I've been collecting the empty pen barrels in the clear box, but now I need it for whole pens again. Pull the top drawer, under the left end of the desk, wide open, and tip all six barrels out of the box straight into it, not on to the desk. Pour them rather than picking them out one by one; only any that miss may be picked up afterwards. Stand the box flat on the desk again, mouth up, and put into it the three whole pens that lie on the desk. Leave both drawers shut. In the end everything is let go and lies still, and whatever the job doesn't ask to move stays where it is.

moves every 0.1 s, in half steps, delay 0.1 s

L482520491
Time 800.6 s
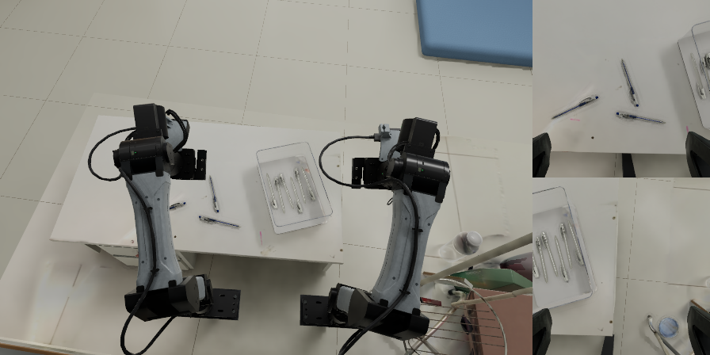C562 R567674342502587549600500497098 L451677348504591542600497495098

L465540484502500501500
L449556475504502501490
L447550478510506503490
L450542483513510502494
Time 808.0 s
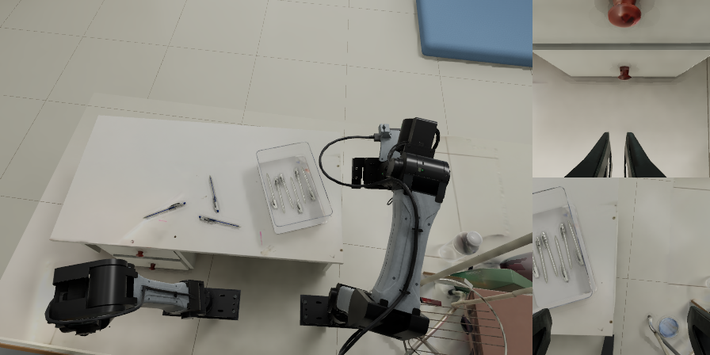C562 R567674342502587549600500497098 L399766293502584554600502493013

L505500466495502496500
L508502469494502495500
L508502476494502495500
L508502479494502495500
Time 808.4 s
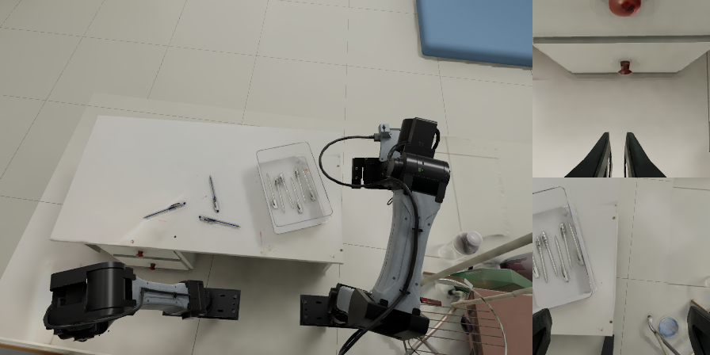C562 R567674342502587549600500497098 L399766291502584554600502493013

L507502480494502495500
L507502480494500495500
L507502480494500495500
L506502482494500495500
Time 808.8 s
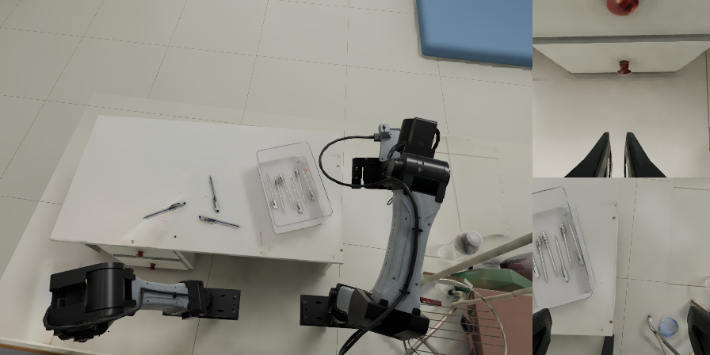C562 R567674342502587549600500497098 L399766291503584554600502492013

L506502485494500495500
L505502489495500496500
L505502494
L502502497
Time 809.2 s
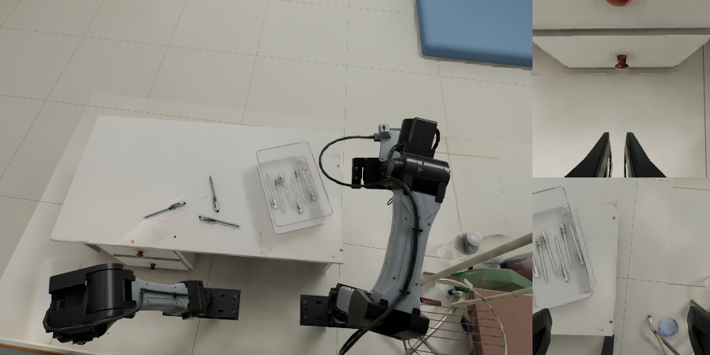C562 R567674342502587549600500497098 L400766289504585553600501492013

hold
hold
hold
hold
L501500526499500502524
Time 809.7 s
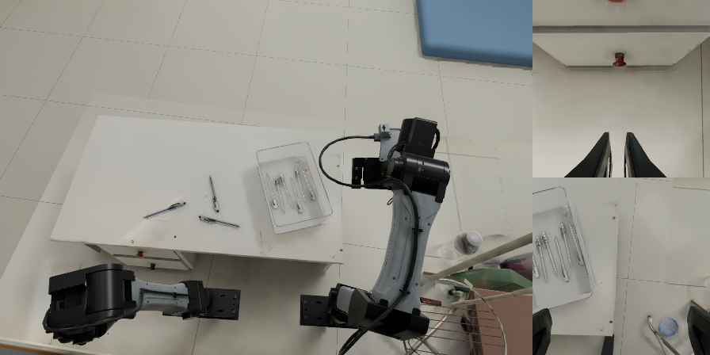C562 R567674342502587549600500497098 L400766288505585552600500492013

L502500548499500502524
L504500575500500500522
L503496587500498503510
L494492570501492506505
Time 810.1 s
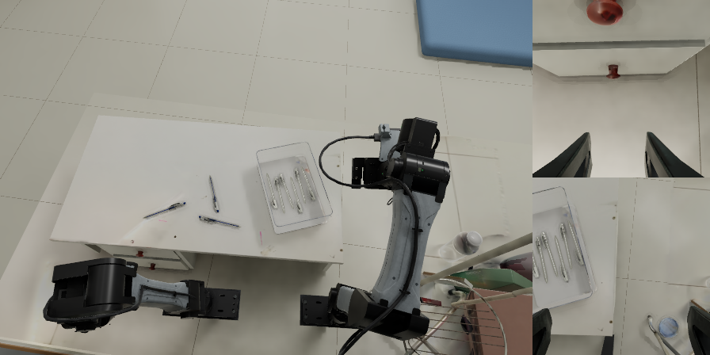C562 R567674342502587549600500497098 L402768296509586551599497488042

L488490563504490508500
L486490557505488506500
L489490556505490506500
L490488555505492506500
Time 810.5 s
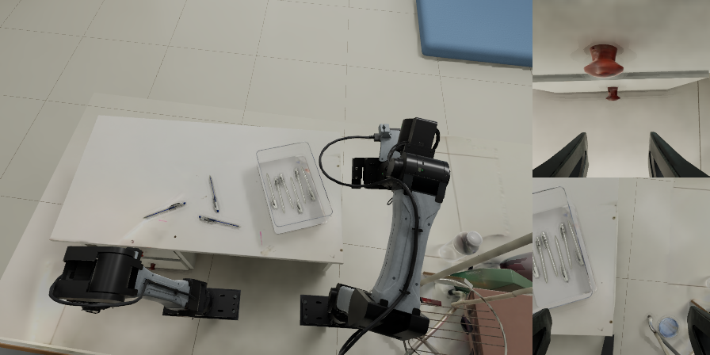C562 R567674342502587549600500497098 L403768305508587549599497489045

L489486542507492508500
L488486533507492508500
L489488529507494508500
L490488530506496505500
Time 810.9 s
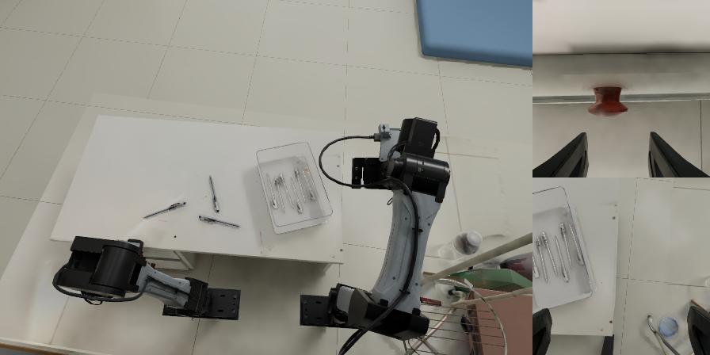C562 R567674342502587549600500497098 L403768310507587549600497491045

L494488532506498505500
L495488531506498505500
L493488530507498508500
L491488526507496508500
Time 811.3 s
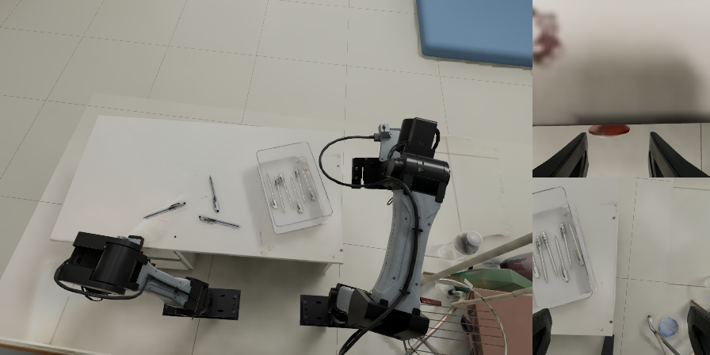C562 R567674342502587549600500497098 L403768313507587549600497491045

L491488518505496506500
L492488514505498506500
L492488511505498506500
L492488511505500506500
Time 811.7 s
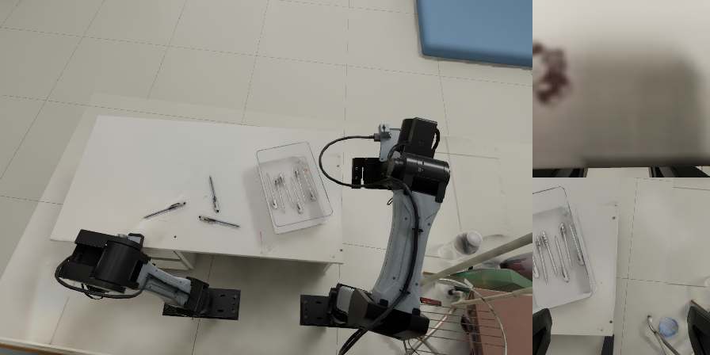C562 R567674342502587549600500497098 L403768314507587550600497492045

L492488511505500506500
L495488511505500506500
L497492508505500504500
L501496506
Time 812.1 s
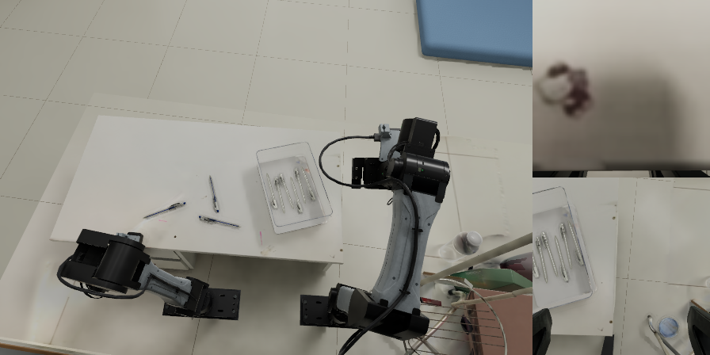C562 R567674342502587549600500497098 L402767315504586550600500492045

hold
hold
hold
hold
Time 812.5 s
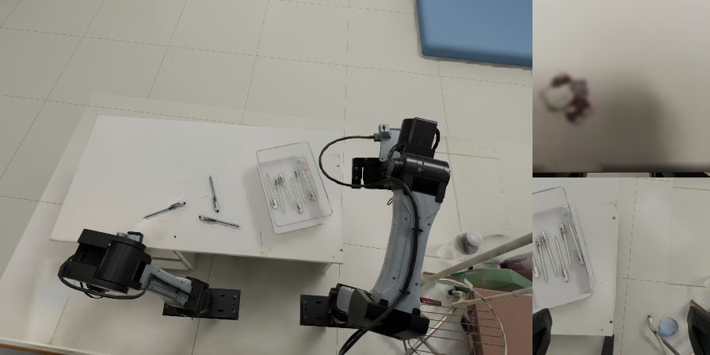C562 R567674342502587549600500497098 L402766316504586552600500492045

hold
L501502498500500500465
L501502498500500500465
L501500498500500500482
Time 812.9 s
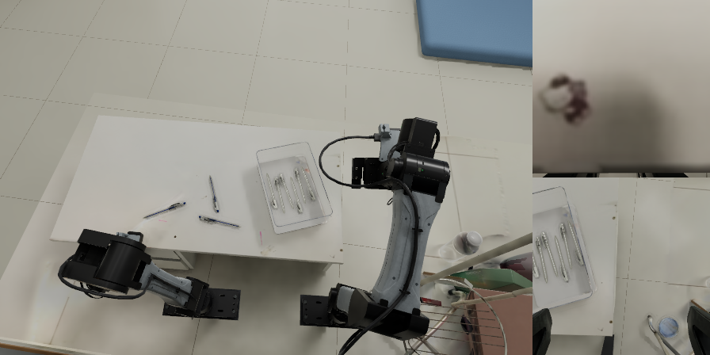C562 R567674342502587549600500497098 L402766316505585552600500492027

L501500498500500500487
L501500498500500500487
L501500498500500500487
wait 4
L502500497
L500502493
L499502474
L496500455
L493500428
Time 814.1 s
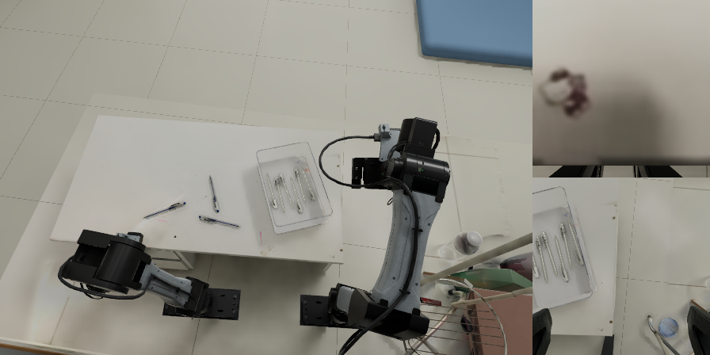C562 R567674342502587549600500497098 L402766315504585552600500492024

L494502414
L495500432
L495500439
L496502445
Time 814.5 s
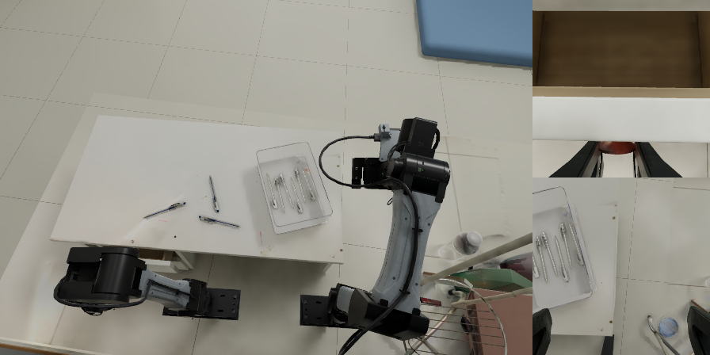C562 R567674342502587549600500497098 L401766304502585553600501494024

L497500443497504498490
L497500450497504498490
L496502458497504498490
L498502462497504498490
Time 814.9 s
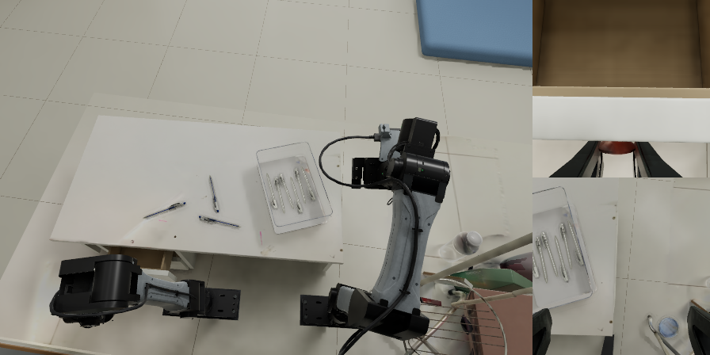C562 R567674342502587549600500497098 L401766297502585553600501494024

L498500466497504498490
L498502469497504498490
L498500469497504498490
L498502469497504498490
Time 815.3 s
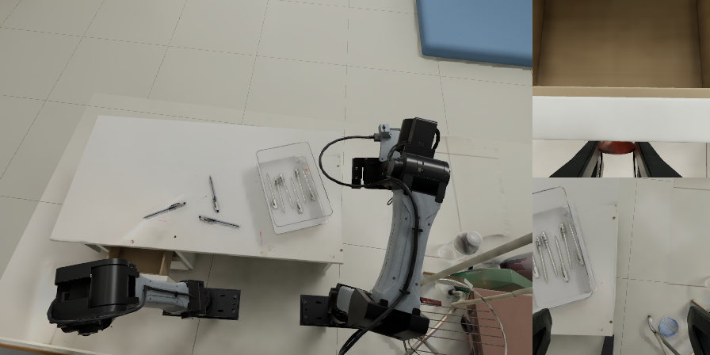C562 R567674342502587549600500497098 L400766293502585553600502494024

L500502470497504498490
L499502477497504498490
L499502482497504498490
L501502486497504498490
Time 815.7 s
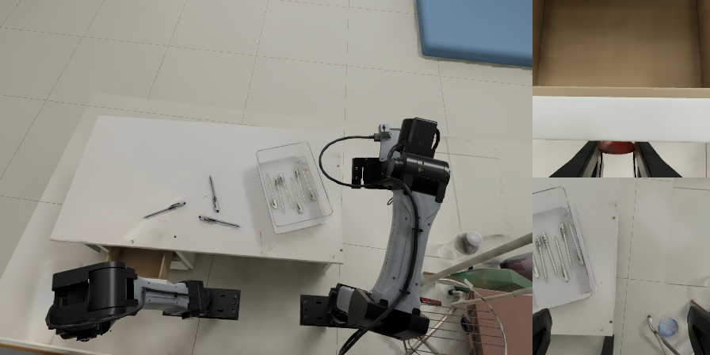C562 R567674342502587549600500497098 L400766290502585553600502494024

L499500487497504498490
L499502487497504498490
L499502487497504498490
L500502490497504498490
L500500493497504498490
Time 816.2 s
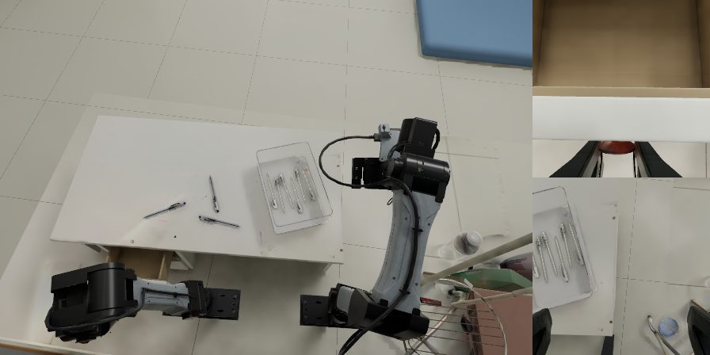C562 R567674342502587549600500497098 L400766289502585553600501494024

L501500496497504498490
hold
hold
hold
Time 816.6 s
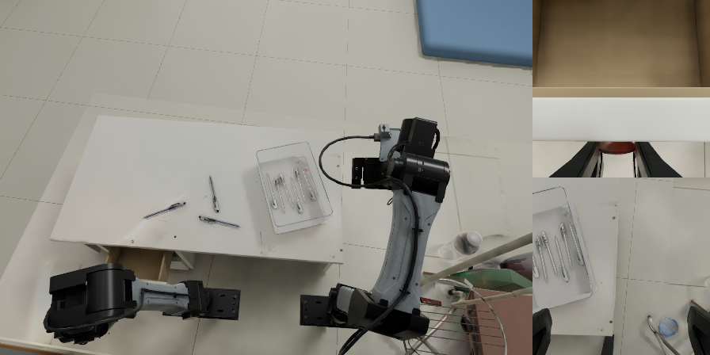C562 R567674342502587549600500497098 L400766289504585552600500492024

hold
hold
hold
L500502500500500500518
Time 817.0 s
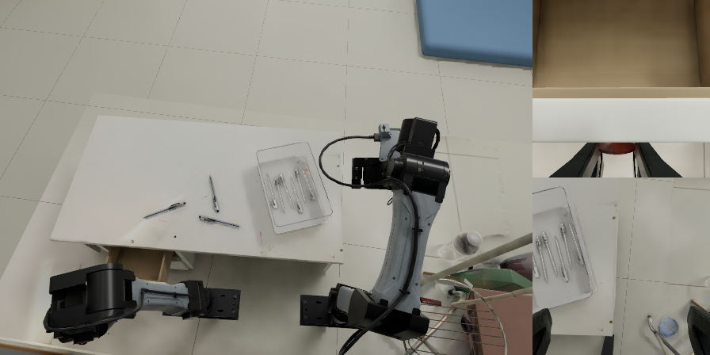C562 R567674342502587549600500497098 L400766289504585552600500492024

L500502500500500500518
L499500502500498500513
L502502504
L502502504
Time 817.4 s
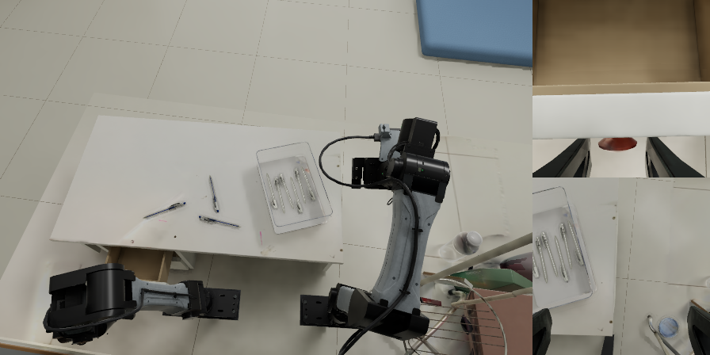C562 R567674342502587549600500497098 L400766288504586551600501490041

L502500504
L501476496
L499452487
L499410492489498502500
L495378494476498502500
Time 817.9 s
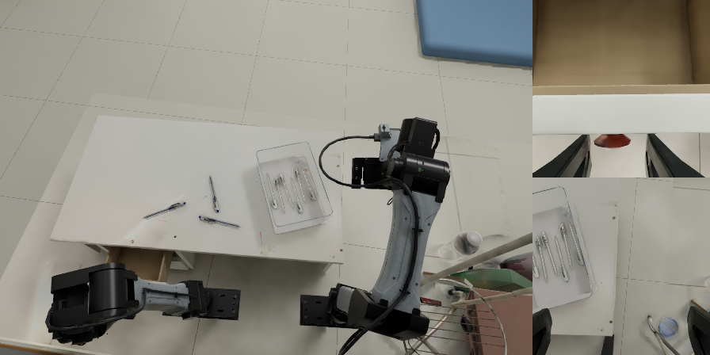C562 R567674342502587549600500497098 L401763288505586551600500491041

L499390524466500502500
L512420551461498496500
L523460549467494491500
L519488549467486491500
